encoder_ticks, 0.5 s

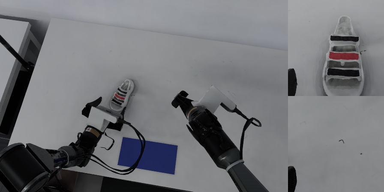R joints 37 94 -69 -21 47 78, 345 -109 153, 48 3 -88, -44 -86 -27, 88. L joints -34 101 -19 -22 -53 2, 332 158 60, 87 -21 -44, -24 -97 0, 88. Camera 85 -2 930, 33 6 -94, 17 -99 0
2466,3118,1264,1811,2580,2934,88,1660,3196,1834,1801,1447,2067,88

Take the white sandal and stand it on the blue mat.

2462,3107,1258,1829,2551,2920,88,1658,3207,1833,1800,1444,2072,88
